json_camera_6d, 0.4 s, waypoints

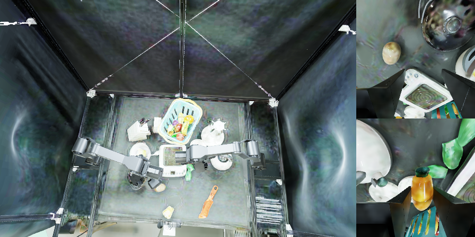R 109 206 1272, 12 14 98, -97 24 9, 29. L -146 294 1222, 16 36 92, -61 -70 38, 62. Camera 1331, -1 -38 -93
{"right": {"position": [0.109, 0.206, 1.272], "rotation": [0.224, 0.961, -0.161, -0.967, 0.241, 0.089], "gripper": 0.029}, "left": {"position": [-0.146, 0.294, 1.222], "rotation": [-0.779, 0.617, -0.110, -0.607, -0.699, 0.377], "gripper": 0.062}}

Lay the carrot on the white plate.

{"right": {"position": [0.104, 0.167, 1.298], "rotation": [0.601, 0.786, -0.145, -0.778, 0.617, 0.118], "gripper": 0.014}, "left": {"position": [-0.107, 0.358, 1.207], "rotation": [-0.953, 0.301, 0.039, -0.266, -0.889, 0.373], "gripper": 0.062}}
